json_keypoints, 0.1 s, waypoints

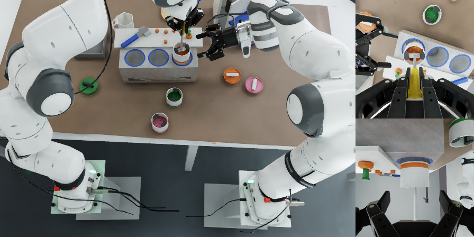R 485 -74 196, -8 91 -41, -100 -8 1, 87. L 470 -18 304, 7 4 -100, -38 93 1, 18. Camera -187 -27 1094, 37 1 -93, 6 -100 1
{"right": {"points": [493.9, -183.1, 245.2, 538.2, -69.5, 196.0, 431.5, -78.1, 196.8]}, "left": {"points": [460.9, -22.7, 423.8, 462.6, -0.4, 304.4, 476.8, -35.4, 304.0]}}

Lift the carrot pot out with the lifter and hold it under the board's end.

{"right": {"points": [493.0, -183.2, 245.1, 538.2, -69.9, 196.2, 431.3, -77.8, 196.6]}, "left": {"points": [461.8, -25.1, 439.3, 467.0, -12.2, 319.6, 473.8, -31.2, 319.6]}}
